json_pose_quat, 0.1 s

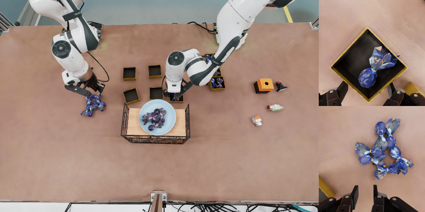R 421 -337 117, 0 0 -100, -33 -94 0, 30. L 388 95 16, -2 1 -100, 67 -74 -2, 73. Camera 825 29 934, -35 -2 -94, 0 100 -2
{"right": {"position": [0.421, -0.337, 0.117], "rotation": [0.001, 0.986, -0.166, -0.001], "gripper": 0.030}, "left": {"position": [0.388, 0.095, 0.016], "rotation": [0.008, -0.932, -0.362, 0.007], "gripper": 0.073}}

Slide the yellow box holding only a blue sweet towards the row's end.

{"right": {"rotation": [0.002, 0.986, -0.167, -0.001], "gripper": 0.029}, "left": {"position": [0.394, 0.118, 0.021], "rotation": [0.001, -0.928, -0.372, 0.000]}}
